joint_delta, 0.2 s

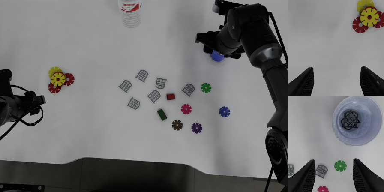R joints 10 118 -96 -1 66 22, 428 -197 138, 13 3 -99, -13 -99 -5, 44. L joints -13 74 -40 12 49 -40, 240 295 143, 23 10 -97, 36 -93 -1, 57. Camera 104 -22 874, 24 2 -97, 7 -100 0

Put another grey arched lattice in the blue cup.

R563497609511447769500 L500500500500500500501
